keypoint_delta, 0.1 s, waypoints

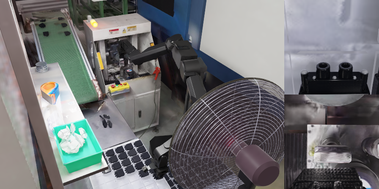R -201 1068 2262, -17 91 38, 90 -1 43, 48. L 95 1206 939, -3 100 0, -42 -1 91, 47. Camera 1235, 0 56 83, 100 0 0

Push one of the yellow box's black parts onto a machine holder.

R504501506510501505491501495 L501500501503501488493500508
